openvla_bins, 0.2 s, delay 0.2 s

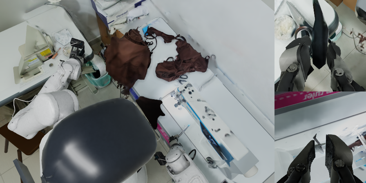R 207 261 1064, 13 -17 98, -56 -82 -7, 14. L -345 -221 1194, -1 -48 88, 96 25 15, 21. Camera 1167, 0 -34 -94

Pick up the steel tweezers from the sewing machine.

124 135 111 160 96 145 0 162 139 119 128 135 150 12
